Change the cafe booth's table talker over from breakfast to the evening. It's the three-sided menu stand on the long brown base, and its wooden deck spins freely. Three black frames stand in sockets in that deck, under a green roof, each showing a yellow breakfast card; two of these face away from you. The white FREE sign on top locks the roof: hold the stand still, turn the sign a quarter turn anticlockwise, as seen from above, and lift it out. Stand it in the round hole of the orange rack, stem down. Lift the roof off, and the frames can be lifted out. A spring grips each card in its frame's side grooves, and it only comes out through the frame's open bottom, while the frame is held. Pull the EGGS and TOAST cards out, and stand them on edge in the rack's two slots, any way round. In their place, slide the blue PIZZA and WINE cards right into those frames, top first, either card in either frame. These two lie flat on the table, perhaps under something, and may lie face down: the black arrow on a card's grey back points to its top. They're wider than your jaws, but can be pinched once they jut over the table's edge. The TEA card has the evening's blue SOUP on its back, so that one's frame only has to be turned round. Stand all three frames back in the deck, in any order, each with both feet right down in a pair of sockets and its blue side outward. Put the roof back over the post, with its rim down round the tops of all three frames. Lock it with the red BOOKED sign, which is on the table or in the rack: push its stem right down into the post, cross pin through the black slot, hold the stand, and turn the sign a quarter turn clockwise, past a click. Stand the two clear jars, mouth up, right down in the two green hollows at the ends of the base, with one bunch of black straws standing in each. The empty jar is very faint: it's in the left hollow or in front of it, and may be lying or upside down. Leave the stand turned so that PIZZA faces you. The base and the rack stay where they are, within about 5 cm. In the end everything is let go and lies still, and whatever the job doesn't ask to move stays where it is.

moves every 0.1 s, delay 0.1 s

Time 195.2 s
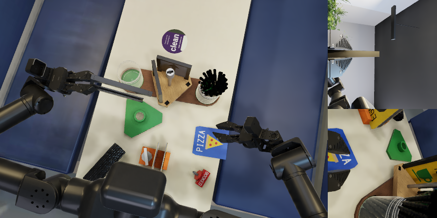C580 R558795277427565522550528582031e608712184 L451707305584450480477500403014e352720257

R528504499491514511500
R529504498491514511500
R529506497491514511500
R528507494491513512500
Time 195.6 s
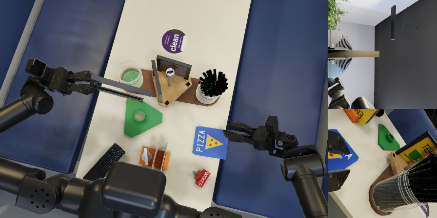C580 R567795278422556529558544569031e608711184 L451707305584450480477500403014e352720257

R527508493491513513500
R525509492491512513500
R522511491491512513500
R520513490490512513500
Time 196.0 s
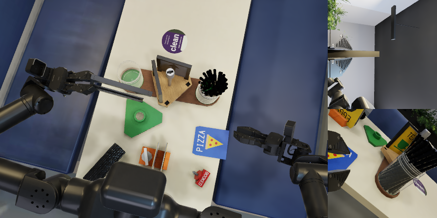C580 R577796276419544538558563552031e608713185 L451707305584450480477500403014e352720257

R517515487490511513500
R515515486491510514500
R512517484491510515500
R510519484490510514500
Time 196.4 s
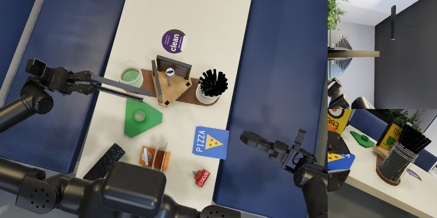C580 R585800271417529548548581533031e609716188 L451707305584450480477500403014e352720257

R507520482490509515500
R506520482490509515500
R503522481490508515500
R501520481491508516500
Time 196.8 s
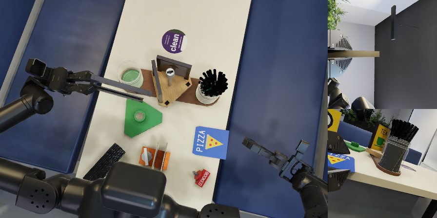C580 R587805266419517556532593518031e608721192 L451707305584450480477500403014e352720257

R497520481491507515500
R495518481492506513500
R495514485494504510500
R494512488495503508500
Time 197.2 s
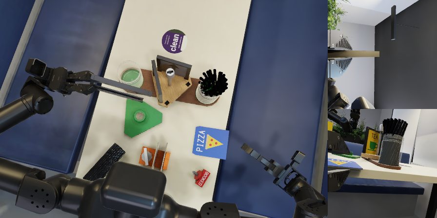C580 R586811260422506563514599507031e608727196 L451707305584450480477500403014e352720257

R494509491496502506500
R494508491496501505500
R496507493497501505500
R496507494498501504500e497510497
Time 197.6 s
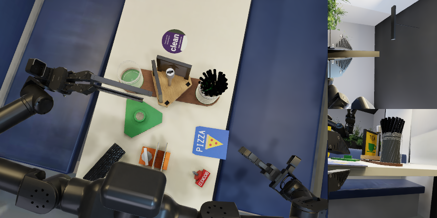C580 R585812258424503565507600504031e607729197 L451707305584450480477500403014e352720257

R495507493498501504500e497509496
R496506493497502504500
R496506494497501503500
R498503497
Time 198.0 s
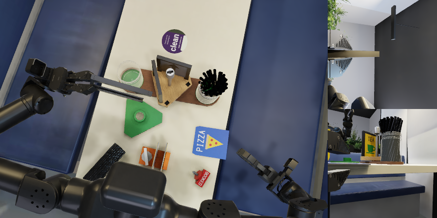C580 R583814256425500566501600501031e606732196 L451707305584450480477500403014e352720257

R499502498
R499502499
R499502499
R499502499
R499502499
R499502498
R500502498
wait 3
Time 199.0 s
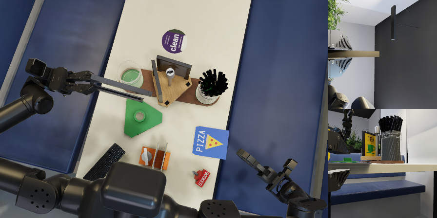C580 R583815256425500566501600500031e606733197 L451707305584450480477500403014e352720257

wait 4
R491500505500494500500
R482501509500487501500
R479499515501485501500
R482498516502487500500
R489497512502491500500
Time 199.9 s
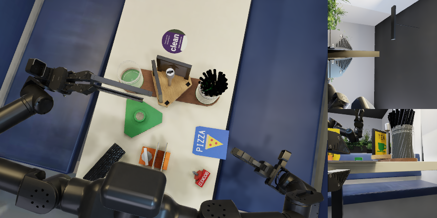C580 R576816257415500552500600499031e605736201 L451707305584450480477500403014e352720257

R491498510501494500500
R491499508500495499500
R492499507501496499500
R493498506501496500500
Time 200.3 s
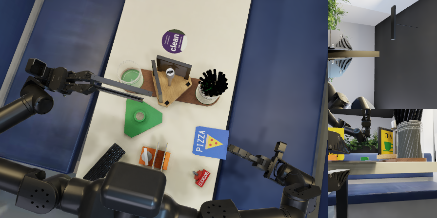C580 R572815261410500544500600500031e604737206 L451707305584450480477500403014e352720257

R495499505
R496499505
R496499504
R495498504
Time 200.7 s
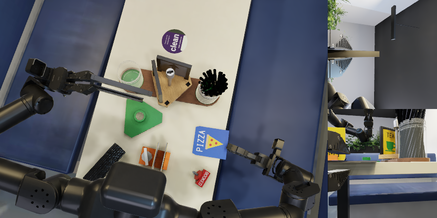C580 R570816261409500542500600499031e604738207 L451707305584450480477500403014e352720257

R495498505
R497498504
R499498503e500501495
R501498503e500502495
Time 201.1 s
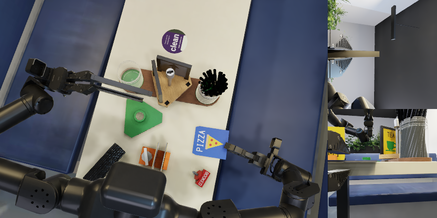C580 R568815263409500541500600500031e604738207 L451707305584450480477500403014e352720257

hold
hold
hold
hold
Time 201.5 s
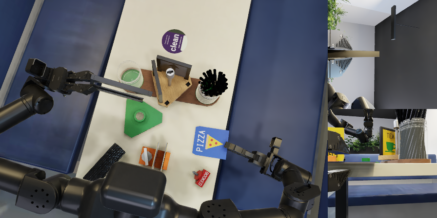C580 R568815263409499542499600500031e604738206 L451707305584450480477500403014e352720257

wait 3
R499501500
R498501500
R498501500500500499469
R498500501500500499469
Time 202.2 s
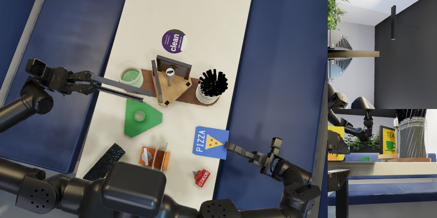C580 R568816263409501542500600500027e604738206 L451707305584450480477500403014e352720257

R499498501501500500479
hold
hold
hold
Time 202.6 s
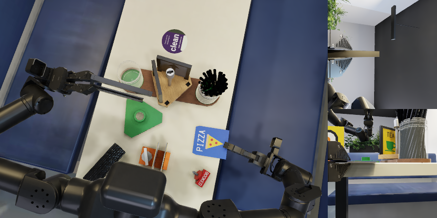C580 R568815263409500542501600500004e604737205 L451707305584450480477500403014e352720257

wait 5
R504488499
R508475498
R507462502505500500497
R502456506510500500497
R491457509515500500497
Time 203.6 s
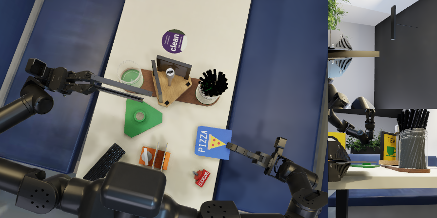C580 R569803263409499541502600506004e607730200 L451707305584450480477500403014e352720257

R485461510519499500497
R482462511520499500497
R482463511519499500497
R482464510519500500497
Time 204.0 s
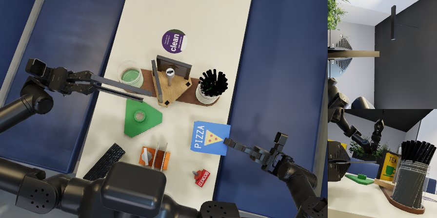C580 R563791267408491539503596529004e608724195 L451707305584450480477500403014e352720257

R481464510519500500497
R481464510519501500497
R481464510520501500497
R481464510519501501497
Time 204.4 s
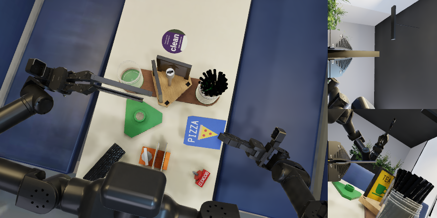C580 R554776272408481535506582557004e609720193 L451707305584450480477500403014e352720257

R481464510519501501497
R481464510519502501497
R481465509519502501497
R481465509519502501497
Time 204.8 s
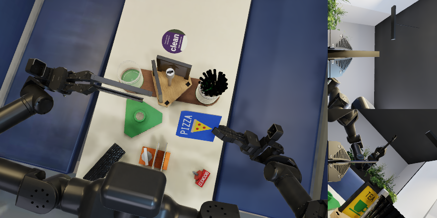C580 R547764276409473532507566575004e609720192 L451707305584450480477500403014e352720257

R480465510519502501497
R480464509519503501497
R480464509519503502497
R479464509519504502497
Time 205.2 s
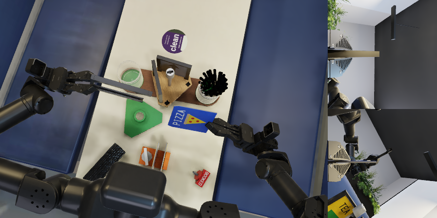C580 R540751280411465528511543589004e609721194 L451707305584450480477500403014e352720257

R479465510519504502497
R480465509519504502497
R479464509519505502497e496519509
R479464509518505503497e495521509
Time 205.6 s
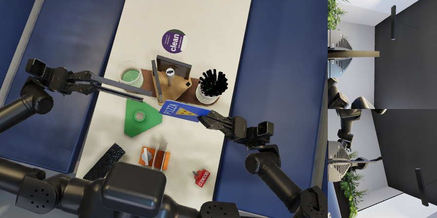C580 R531737285413456524518518597004e608726199 L451707305584450480477500403014e352720257

R481466509518505504497
R488480504511503502497
R497493501503500500497
hold
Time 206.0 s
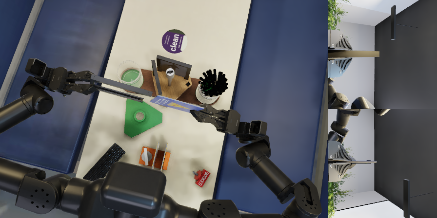C580 R525727287416450520523500597004e606732203 L451707305584450480477500403014e352720257

hold
hold
hold
hold
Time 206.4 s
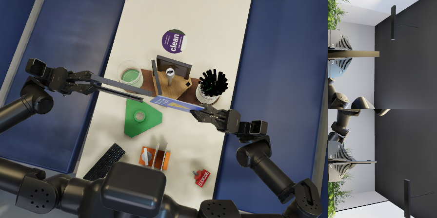C580 R525726287416450520523500597004e606732203 L451707305584450480477500403014e352720257

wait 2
R498502500500501501497
R497504499501501502497 L501500500
R496506499500500503497 L502501500
R496508499500500503497 L502501500
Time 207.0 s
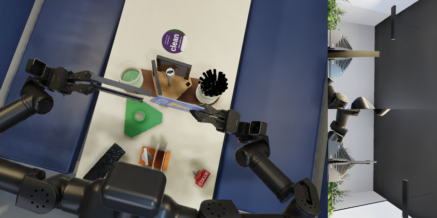C580 R525727287417448520523499597004e606733204 L451707305584450480477500403014e352720257

R497506499 L502501500
R496504500 L504502499
R496501500 L506503499
R496501501 L505502498
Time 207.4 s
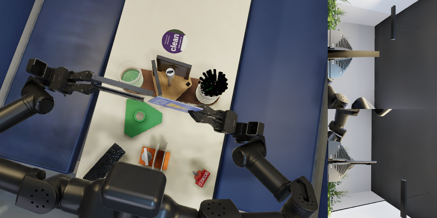C580 R524728287418447520524499597004e605735204 L452707305584450480477500403014e352719257

R495500501 L505502498
R495500501 L505502498
R495500500 L505502498
R495500500 L505502498
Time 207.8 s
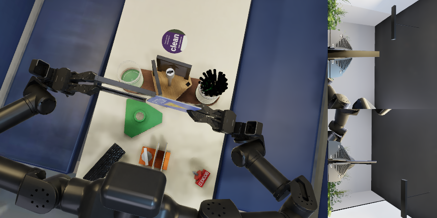C580 R522728288418447520524499597004e605736205 L454707304584450480477500403014e353720259

R494499501 L506503498
R494499501 L507503498
R494499500 L506502498
R495500500 L504502498
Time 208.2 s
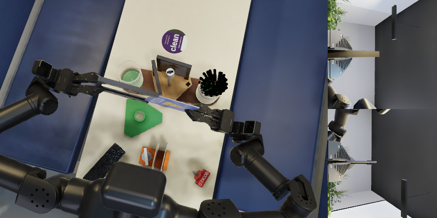C580 R521727288418447520524499597004e605736206 L456708304584450480477500403014e353720260

R497501500 L502501499
hold
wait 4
R496500501 L505502498
R493500501 L509504497
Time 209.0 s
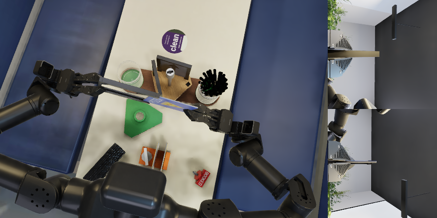C580 R520727288418447520524500597004e604737206 L457708303584450480477500403014e354720261

R490498502 L512504496
R488497502 L514504496
R486496502 L516505495
R485495503 L517506495
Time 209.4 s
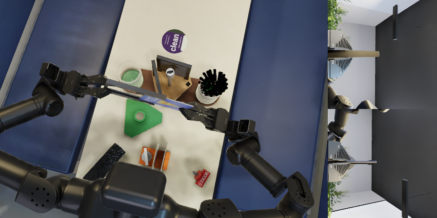C580 R515726289418447520524500597004e603738208 L463710302584450480477500403014e356720265

R485495503 L517506495
R486495502 L517505495
R487495502 L516505495
R489496502 L513505496
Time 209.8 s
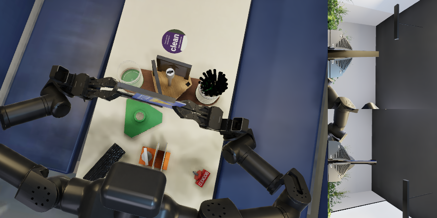C580 R510725291418447520524500597004e603740210 L469712301584450480477500403014e359720269

R492497501 L509504497
R493497501 L508504497
R494497501 L507503497
R494497501 L506503498
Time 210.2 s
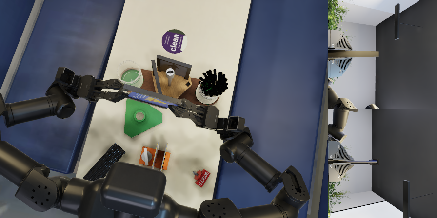C580 R507724291418447520524500597004e602741211 L473713300584450480477500403014e361721272

R496498501 L504502498
R496498501 L505503498
R496498501 L506503498
R497499501 L504502498
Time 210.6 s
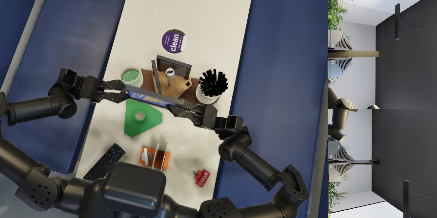C580 R505723292418447520524500597004e601741212 L475714299584450480477500403014e362721273

R497499500 L502502498
R497499500 L502502499
R498499500 L502502499
L502501499
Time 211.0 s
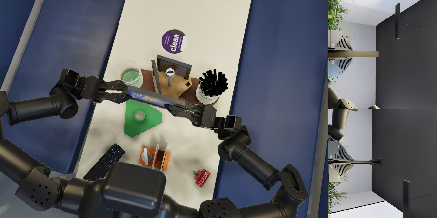C580 R504723292418447520524500597004e601742213 L475714299584450480477500403014e363721274

L501501499
L501501499
L501501499
L501501499
L501501499
L501502499
R499499500499499500527 L501502499
R499499500499499500527 L501501499
R500499500500500500522 L501500499
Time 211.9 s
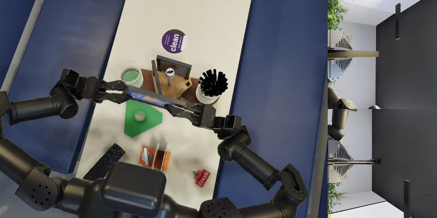C580 R504723292418447520523500597021e601742213 L476714299584450480477500403014e363722274

R500500500500500500509
hold
hold
hold
